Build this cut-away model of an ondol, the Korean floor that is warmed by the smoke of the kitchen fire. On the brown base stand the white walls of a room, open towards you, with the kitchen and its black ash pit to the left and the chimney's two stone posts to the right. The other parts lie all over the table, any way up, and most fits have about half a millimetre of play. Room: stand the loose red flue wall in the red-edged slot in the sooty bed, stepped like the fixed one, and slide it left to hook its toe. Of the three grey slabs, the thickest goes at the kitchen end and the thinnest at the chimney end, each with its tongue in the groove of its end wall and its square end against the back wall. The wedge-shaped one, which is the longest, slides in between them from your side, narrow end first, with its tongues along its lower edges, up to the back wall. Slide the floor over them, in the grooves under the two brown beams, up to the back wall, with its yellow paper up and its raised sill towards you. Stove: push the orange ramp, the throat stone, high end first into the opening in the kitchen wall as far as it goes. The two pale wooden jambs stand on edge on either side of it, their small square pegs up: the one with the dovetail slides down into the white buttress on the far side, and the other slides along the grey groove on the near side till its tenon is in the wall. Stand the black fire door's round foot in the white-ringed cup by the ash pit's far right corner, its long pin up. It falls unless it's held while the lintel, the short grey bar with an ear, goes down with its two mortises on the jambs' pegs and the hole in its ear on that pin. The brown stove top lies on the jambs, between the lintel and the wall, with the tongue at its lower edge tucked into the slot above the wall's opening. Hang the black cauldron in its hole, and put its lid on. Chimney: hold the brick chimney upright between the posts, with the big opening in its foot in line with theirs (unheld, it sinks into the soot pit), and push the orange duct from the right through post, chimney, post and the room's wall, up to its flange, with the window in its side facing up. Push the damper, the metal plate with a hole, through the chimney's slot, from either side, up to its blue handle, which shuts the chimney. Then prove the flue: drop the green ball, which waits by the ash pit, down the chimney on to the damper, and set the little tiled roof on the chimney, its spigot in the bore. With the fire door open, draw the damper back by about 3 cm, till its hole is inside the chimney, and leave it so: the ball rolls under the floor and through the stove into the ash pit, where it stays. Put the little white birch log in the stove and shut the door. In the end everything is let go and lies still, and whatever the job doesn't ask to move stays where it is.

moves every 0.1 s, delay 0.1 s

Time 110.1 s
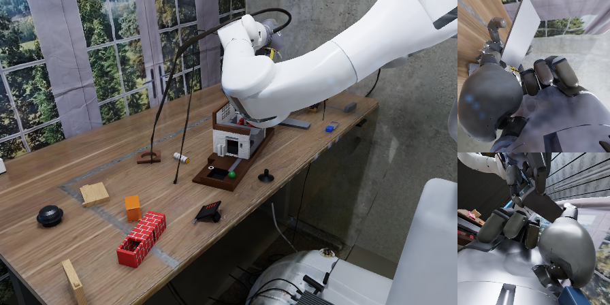C528 R522566551472415456562449559067e635559538 L529566541460551576561453564043e517548397

R500507503
R500505502
R500505502
R500506502
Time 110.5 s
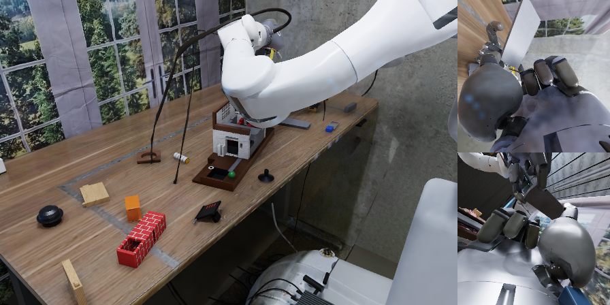C528 R523570553472415456562449559067e632558538 L529566541460551576561453564043e517548397

R500505502
R500505502
R500506501
R499503500
